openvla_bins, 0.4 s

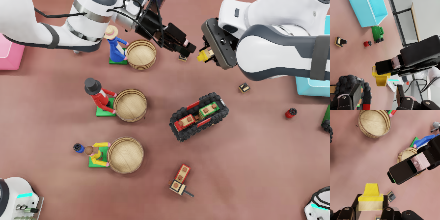R 126 -168 750, -42 13 90, -49 -87 -10, 31. L 72 -176 745, 85 49 18, 20 1 -98, 52. Camera 896, -2 -36 -93

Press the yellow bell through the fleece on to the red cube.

128 128 128 127 127 129 0 140 134 130 128 128 128 151
